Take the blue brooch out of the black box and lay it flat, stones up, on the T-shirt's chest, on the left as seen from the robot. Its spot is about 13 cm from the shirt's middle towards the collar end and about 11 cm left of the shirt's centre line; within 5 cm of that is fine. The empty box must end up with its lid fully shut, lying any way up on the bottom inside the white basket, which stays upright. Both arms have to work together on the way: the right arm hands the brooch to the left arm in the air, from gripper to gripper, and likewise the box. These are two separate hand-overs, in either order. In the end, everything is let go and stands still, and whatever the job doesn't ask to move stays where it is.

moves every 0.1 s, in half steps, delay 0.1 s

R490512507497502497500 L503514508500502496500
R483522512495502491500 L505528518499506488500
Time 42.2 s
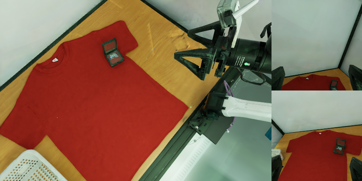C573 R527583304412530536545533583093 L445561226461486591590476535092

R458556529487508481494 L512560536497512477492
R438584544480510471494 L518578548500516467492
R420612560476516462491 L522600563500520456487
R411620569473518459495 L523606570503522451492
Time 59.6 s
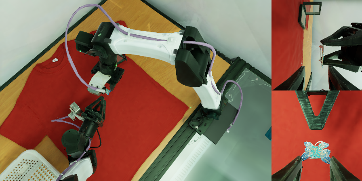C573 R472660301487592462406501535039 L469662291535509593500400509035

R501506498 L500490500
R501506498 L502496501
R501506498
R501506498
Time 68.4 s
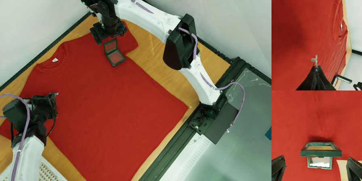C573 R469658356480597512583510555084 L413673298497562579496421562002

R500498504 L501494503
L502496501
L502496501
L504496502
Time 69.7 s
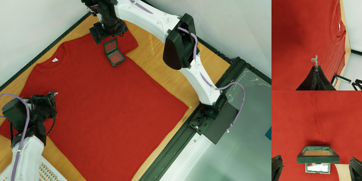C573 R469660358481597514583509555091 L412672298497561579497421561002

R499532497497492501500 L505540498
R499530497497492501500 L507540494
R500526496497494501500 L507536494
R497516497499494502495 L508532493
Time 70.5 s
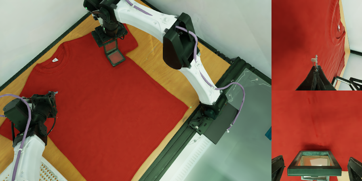C573 R469666359481597514582508556087 L412674299496560580497420560002

R502506492 L507522494
R503504495497496501495 L503506499499500497514
R503504495497498501495 L501494503502500501510
R501496498499498502494 L501492503502500501507
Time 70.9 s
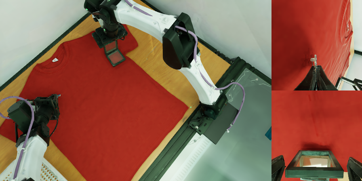C573 R469667358481597512581509557084 L413678298497562579496421562009

R497490501501500503494 L501492503
R497490501501500503494 L499494502
R500490500501500503494 L500496500
R500490500502500501494 L500494500
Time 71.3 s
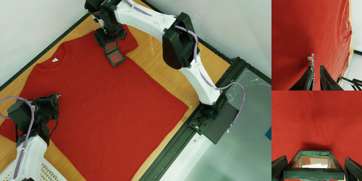C573 R469668358481598511581509558077 L413678298497561579496421561012

R500490500502500501494 L500494500
R500488500502500501494 L500496500
R500488500502500501494 L500496500
R500488500502500501494 L500496500
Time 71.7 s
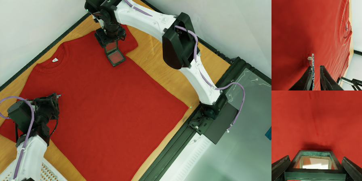C573 R469668358481598511581509558070 L413678298497561579496421561012

R500490500502500501494 L498496499
R500490500502500501495 L500496500
R500490500502500501495 L500496500
R500490500502500501507 L500496500
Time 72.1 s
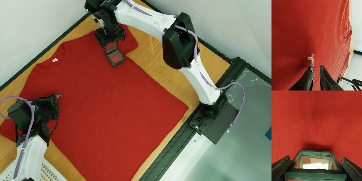C573 R469668358481597511581509558068 L413678298497561579496421561012

R500494500 L500496500
L500496500
L500496500
hold
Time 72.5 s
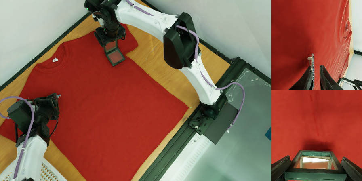C573 R469666358480597512581510558068 L413678298497561579496421561012

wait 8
R503500495508502506509 L501496498500500500506
R506498492518504513500 L501496498500500500506
R509498486532504521500 L501496487500500500505
R499486493548506531500 L501494478
R485488493557506539500 L503492466
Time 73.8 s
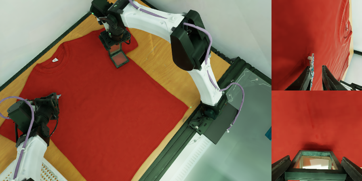C573 R475668355479596517581508558068 L413678297497562579496421561018

R477490498565508545500 L499488460
R478496501567508551500 L493478453504500502505
R479500502569510552500 L492468450504500502505
R483506499559510545500 L493448453505502504509
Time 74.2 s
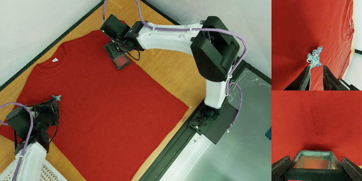C573 R477667350464583542579504561068 L414677291498563578494422563021

R485512495548508535500 L496432456505504504507
R491518491531506523500 L499438464503504503505
R498524486520504514500 L501454470
R503530479511504505500 L504488478496504498500
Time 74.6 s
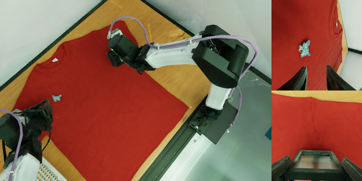C573 R477668349454566560581502559068 L413664286495559581496419559029

R507538475506502501500 L506516483493504497500
R510546474 L504526486493504497500
R513554473502502496500 L503524488493502497500
R513562473498502495500 L501522489495502497500
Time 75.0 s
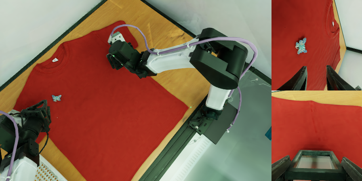C573 R477669347453561564581501558068 L413662285496559581496419559029

R514570474497502492500 L500520491495502497500
R514574475495502491500 L499518493
R515580476493502490500 L500516496
R516582479492502490500 L501514498
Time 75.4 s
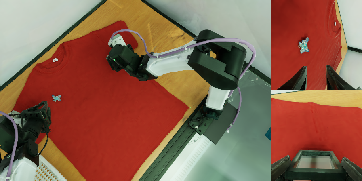C573 R476669346453558567582500557068 L413663284497560580496420560029

R519584478490502489500 L503512499
R521584479488500488500 L500512500
R522582477486500487500 L500512500
R524582476485500484516 L500510500
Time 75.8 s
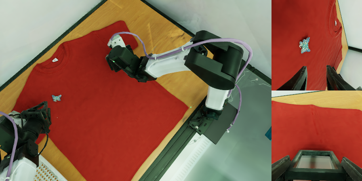C573 R475669347453555569583500556068 L414663283497560580497420560029

R524580476485500484516 L500510500
R522580475483500484511 L500506500
R513554482484500488500
R501524489488500497500
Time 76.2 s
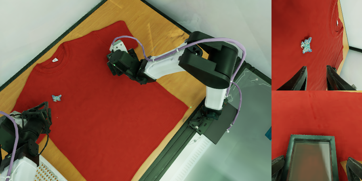C573 R479677345457562565582497556083 L414664283498561579496421561029

R497516492492498498500
R497516492495498497500
R499514493495498497500
R498514495495498497500
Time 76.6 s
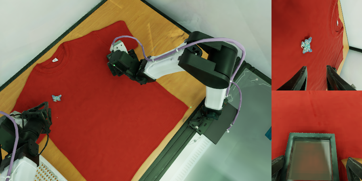C573 R479678344458563565583498556083 L414664283498561579496421561029

R498514495
R500512496
R502512496
R502512496
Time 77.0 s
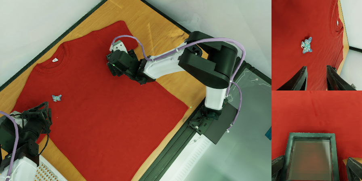C573 R478678344457564564583499556083 L414664283498561579496421561029

R503512497
R503510497
R503510497
R502504501
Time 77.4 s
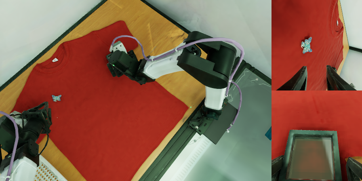C573 R478680343458566562582499557083 L414664283498561579496421561029

R500492504
R498492504
R500492504
R501492503
R501494503
R500494504
R501494503
R501494503
R501494503
R499494493
R497492483502504501500
R496492485502504501495
R498494486502502501495
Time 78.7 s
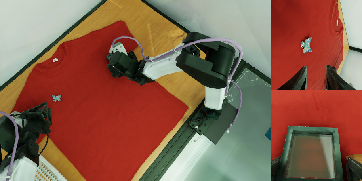C573 R478680342458566563582498557083 L414664283498561579496421561029

R498496490499502502494
R502496496
R501496498
R503496499
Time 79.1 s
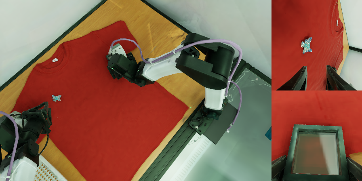C573 R478680341458566563582498557077 L414664283498561579496421561029

R503496499
R501496498
R501496498500502500495
R500496500500502500495
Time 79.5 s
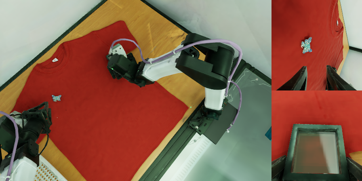C573 R478680341458566563583498556076 L414664283498561579496421561029

R502496501500500500490
R501496503500500500490
R501496503500500500490
R501496503500500500490
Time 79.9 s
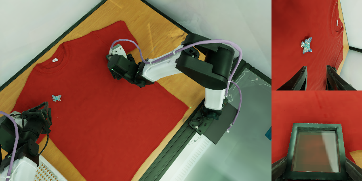C573 R478680341459566563583498556069 L414664283498561579496421561029

R501496503500500500495
R499496502500500500495
R499470502502500501495 L503498499503500499500
R497446501502500501505 L508494497503502497500
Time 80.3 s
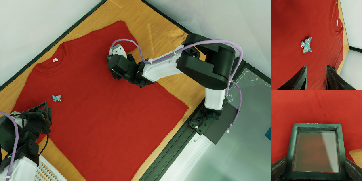C573 R478680340459566563583498556068 L414664283498561579496421561029

R490406484490498508500 L517488492509504495507
R475370469480498519500 L526478492512506492507
R455376435458498538500 L537462486520508490512
R444402402438496548500 L543436487530510487508
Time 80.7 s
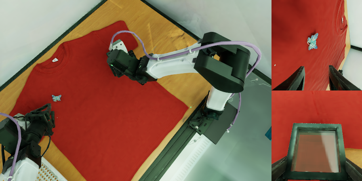C573 R479668339458568560583502556069 L416668281501562578492422562037

R444444373422494550500 L555410486540512485516
R443466361414492548500 L560394488547514484512
R437460359411492554500 L568392487550514483519
R430440360411494560500 L571394484550516481512
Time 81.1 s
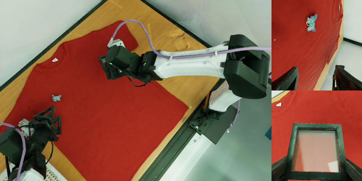C573 R474659326445572542580531552069 L423664277509554584486418555054

R428428359412494563500 L572396483549516481518
R428426359411494565500 L572396483549518481511
R428428359410494566500 L567398484548516482515
R430426360410494566500 L564404485545516483509
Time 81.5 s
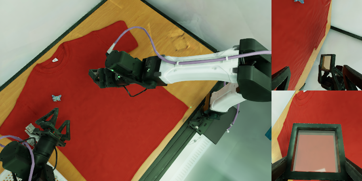C573 R467653308428568515569565532069 L434656273518537591477412541076

R431418369414494566500 L554414488541514488510
R432408376420494569500 L548420491536514493505
R439412403435494560500 L538428493530512496505
R450426426449494549500 L533436495527510499500
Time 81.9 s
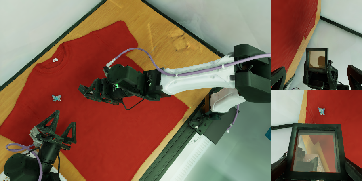C573 R460647287413548492548588499069 L440649270524520595467410528089

R463448456466494535500 L527446499521508503500
R475466473480494524500 L524456500515508505500
R482478481488492516500 L522462501513506506500
R484486482493492515500 L520466500510506507500
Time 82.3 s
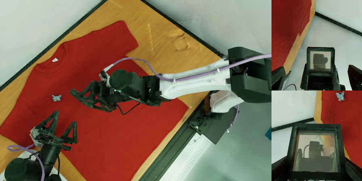C573 R456641282407534487536592484069 L442645270526514596465409523090

R487490481495490511500 L519468502510506507500
R487492481497490512500 L517470501510506507500
R490494484498492510500 L515476500508506506500
R492490488498494508500 L509484500505504504500
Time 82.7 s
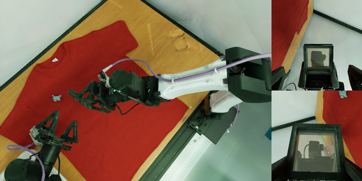C573 R455641281406532485534592483069 L443643270527512595467408521090

R494486493498496508500 L504494500
R496486498499498506500
R498492499
L500504500
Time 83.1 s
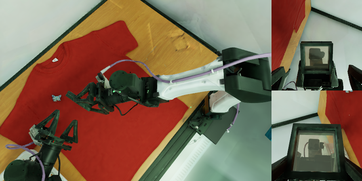C573 R454639280406528482531593483069 L444641270529510595469407520090

R501502503 L498504499
R501504503 L498504499
R501504503 L498504499
R501504503 L498504499
R501504503 L498504499
R501504503 L498504499
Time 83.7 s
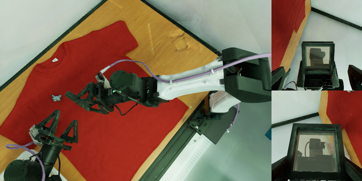C573 R454639280406527482531594483069 L444641270529510595469407520090

R501504503 L498504499
R501504503
R501504503
R501504503
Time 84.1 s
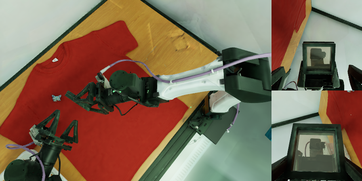C573 R454639280406527482531594483069 L444641270529511595469407520090

R501504503
R501504503 L503498521502502501500
R501504503 L511494543503506503500
R502504501 L515494562503506503500
R502504501 L514494575502504505500
L504500568
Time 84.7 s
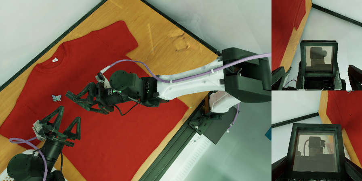C573 R454639280406528482531594483069 L447641274533511594471407521090

L497504558
L493506548499494502500
L492506545500494500500
L493502539500494500500
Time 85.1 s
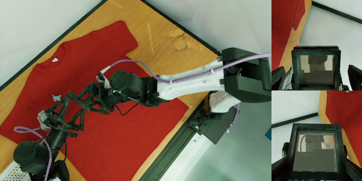C573 R454639280406528482531593483069 L450641281534511593472406521090

L493502534502494501500
L490498526502494501495
L489498524502494501495
L486496520502494501492
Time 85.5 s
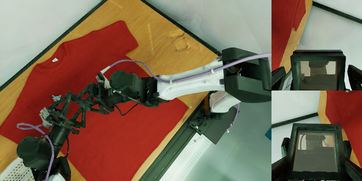C573 R454639280406528482531593483069 L450642283534512593472406522088

L486496520502494501495
L489496519
L489496519
L491498516
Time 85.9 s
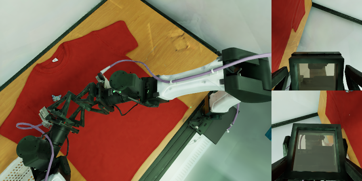C573 R454639280406528482531593483069 L450641284533511594472406521082

L494500508
L498500504501498498495
L499498502501500498495
L500496500501500498490
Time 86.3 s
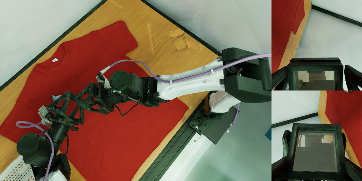C573 R454639280406528482531593483069 L449642286531512594472406521080

L500496500502500501490
L500496500502500501490
L500494500502500501490
L500494500502500501490
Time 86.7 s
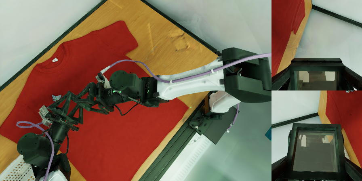C573 R454639280406528482531593483069 L449642286531512594471407521068

L500494500502500501495
L500494500502500501495
L500494500502500501495
L500494500502500501505
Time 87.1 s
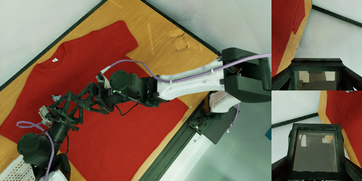C573 R454639280406528482531593483069 L449642286531512594471407521068

L500494500
L500494500
L500494500
L500494500
L500494500
L500494500
L500494500
L500494500
L500496500
L500494500
L500494500
R500500500500500500522 L500494500
R500500500500500500522 L500496500
R500500500500500500517 L500496500
hold
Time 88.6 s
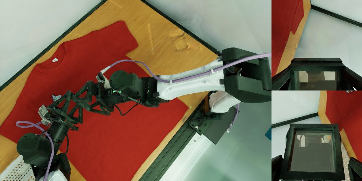C573 R454639280406528482531593483089 L449641286531511594472406520068

L501504498
L501504498
R512496503 L497502483
R526492505 L492502470
R555482510500504500500 L482500430490504508500
R579472515500508500500 L472502393480506515500
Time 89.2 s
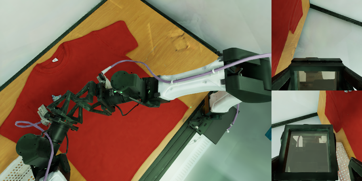C573 R456639280406528482531593483090 L449640285532510594473406520068

R575476519501524498500 L463506366461510533500
R560484523501540498500 L469516358444514545500
R539490525501554498500 L491540362426524550500
R535500520499560497500 L498556356414528553500
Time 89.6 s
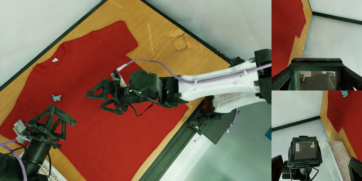C573 R467634281404527491528594481090 L440631271527522594490404526068

R528500526499556497500 L499562334403528557500
R523494535500550500500 L490554311397526565500
R516494536500538500500 L490542293392528571500
R511496529500524500500 L491536280389530574500
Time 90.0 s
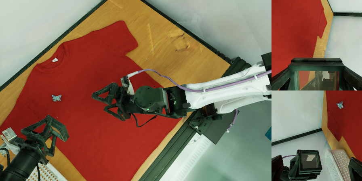C573 R471634281405528511525594475090 L437632259523552582514415550068

R507498519500514500500 L491544262391530569500
R506498511500508500500 L490556255395528560500
R503498508500506500500 L489570261407524543500
R504496506 L485570275419522533500
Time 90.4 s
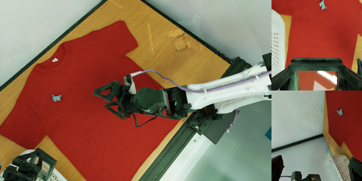C573 R472634283406528516523594474090 L432630236502582558543447573068

R503496503 L484576286428520526500
R502496501 L485584293433520522500
L496618337445520514500
L502648380455520506500
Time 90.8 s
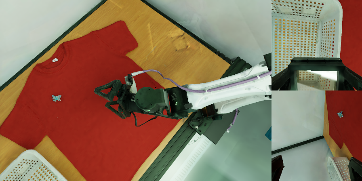C573 R472634284406528519523594473090 L425636203481594528554486583068

L509674434470518499500
L500674467481514498500
L491650485491508500500
L488628492496504500500
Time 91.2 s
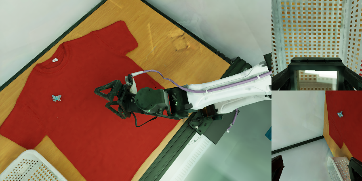C573 R472634284406528519523594473090 L427659192482597516560498580068

L490604493
L495592491
L503574488496500494500
L510562487494500493500
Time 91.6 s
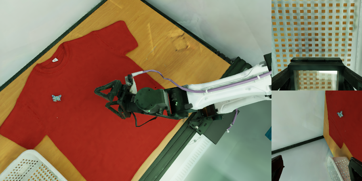C573 R472634284406528519523594473090 L425670192479596517562500579068

L516550485493500490500
L521546483494500489500
L525542483493500486518
L530542483492500483518
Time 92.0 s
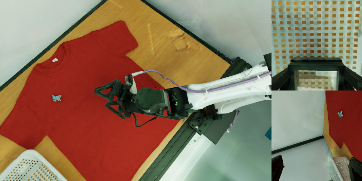C573 R472634284406528519523594473090 L422673193475595518561501579070

L531540481492500483513
L533542480491500481500
L533542480491500481500
L531536481492500483500
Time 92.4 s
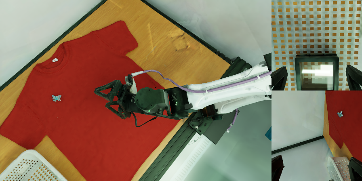C573 R472634284406528519523594473090 L423675193476596518562501579085

L525496485494500489500
L518456489496500494500
L516404490
L509356491
